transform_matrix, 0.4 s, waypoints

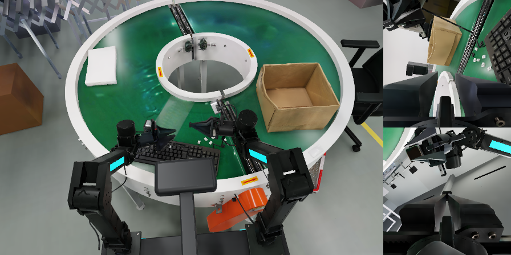R 341 -28 270, 16 99 5, -80 10 59, 4. L 373 59 179, 33 -92 -20, -28 11 -95, 25. Camera -143 -8 961, 57 -1 -82, -6 -100 -3
right matrix: -0.580 -0.799 0.159 0.341 0.138 0.096 0.986 -0.028 -0.803 0.593 0.054 0.270; gripper: 0.004
left matrix: -0.900 -0.285 0.330 0.373 -0.371 0.105 -0.923 0.059 0.228 -0.953 -0.201 0.179; gripper: 0.025

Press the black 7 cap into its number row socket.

right matrix: -0.547 -0.832 0.092 0.326 0.195 -0.020 0.981 -0.015 -0.814 0.555 0.173 0.299; gripper: 0.000
left matrix: -0.978 -0.011 0.209 0.365 -0.209 -0.001 -0.978 0.050 0.011 -1.000 -0.001 0.220
